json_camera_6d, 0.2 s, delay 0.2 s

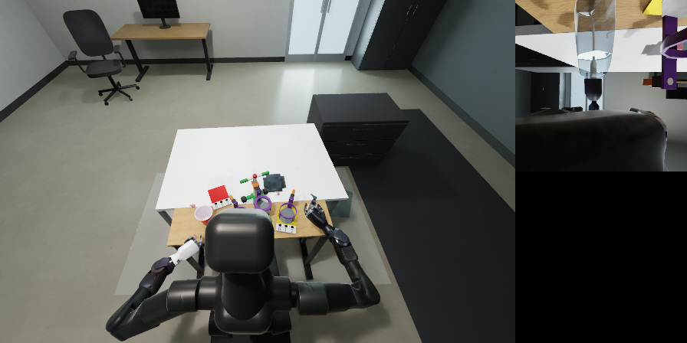R 305 186 1114, 10 -52 85, -100 -6 8, 57, tips -55 85 167, -60 158 180, -50 91 113, -69 94 108, -86 95 101. L -346 368 1124, -16 -51 85, 99 -14 10, 45, tips -5 113 152, -4 179 160, 16 107 102, 27 112 103, 43 113 105. Camera 1141, 0 -63 -78
{"right": {"position": [0.305, 0.186, 1.114], "rotation": [-0.013, 0.853, 0.522, -0.995, -0.062, 0.077], "gripper": 0.057, "thumb": [-0.055, 0.085, 0.167], "index": [-0.060, 0.158, 0.180], "middle": [-0.050, 0.091, 0.113], "ring": [-0.069, 0.094, 0.108], "little": [-0.086, 0.095, 0.101]}, "left": {"position": [-0.346, 0.368, 1.124], "rotation": [-0.064, -0.850, -0.523, 0.985, -0.138, 0.103], "gripper": 0.045, "thumb": [-0.005, 0.113, 0.152], "index": [-0.004, 0.179, 0.160], "middle": [0.016, 0.107, 0.102], "ring": [0.027, 0.112, 0.103], "little": [0.043, 0.113, 0.105]}}

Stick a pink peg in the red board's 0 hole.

{"right": {"position": [0.307, 0.186, 1.114], "rotation": [-0.012, 0.855, 0.518, -0.995, -0.063, 0.080], "gripper": 0.062, "thumb": [-0.055, 0.086, 0.167], "index": [-0.060, 0.158, 0.180], "middle": [-0.050, 0.091, 0.113], "ring": [-0.069, 0.094, 0.108], "little": [-0.086, 0.095, 0.101]}, "left": {"position": [-0.350, 0.379, 1.130], "rotation": [-0.072, -0.847, -0.527, 0.980, -0.157, 0.119], "gripper": 0.050, "thumb": [-0.005, 0.114, 0.152], "index": [-0.004, 0.178, 0.160], "middle": [0.016, 0.107, 0.102], "ring": [0.027, 0.112, 0.103], "little": [0.043, 0.113, 0.105]}}
